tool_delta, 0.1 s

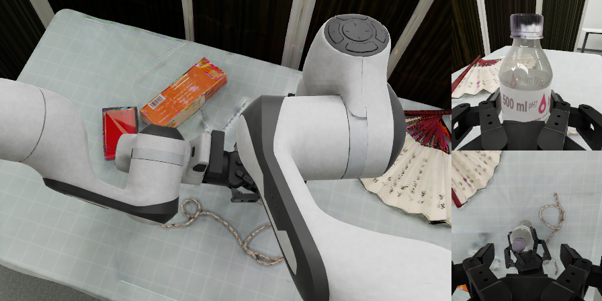R 137 712 311, -1 100 1, -32 0 -95, 85. L 103 902 341, 97 24 -7, -6 -3 -100, 55. Camera 1028, 0 91 41, 100 0 0

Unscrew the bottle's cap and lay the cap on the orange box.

R482478512500502501500 L526481506501509503460
